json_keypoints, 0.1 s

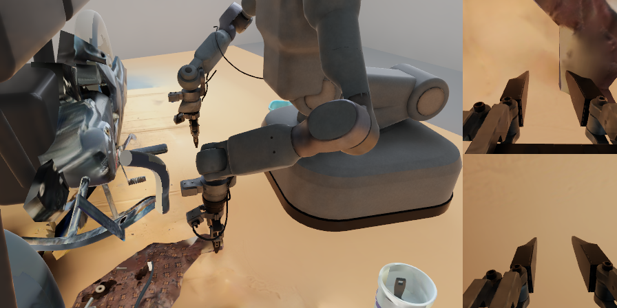R 278 -314 84, -5 -1 -100, -7 -100 1, 36. L 300 259 36, 1 0 -100, 0 -100 0, 36. Camera 424 1037 800, -19 -85 -49, -98 22 0
{"right": {"points": [284.2, -313.5, 203.8, 280.4, -286.4, 83.7, 276.5, -341.9, 84.2]}, "left": {"points": [298.6, 259.1, 155.8, 300.2, 231.2, 35.8, 300.2, 286.9, 35.8]}}

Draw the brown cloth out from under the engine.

{"right": {"points": [292.2, -310.1, 202.7, 286.9, -281.8, 82.9, 283.1, -337.2, 82.9]}, "left": {"points": [304.3, 258.2, 152.8, 304.8, 230.3, 32.8, 305.3, 286.6, 32.9]}}
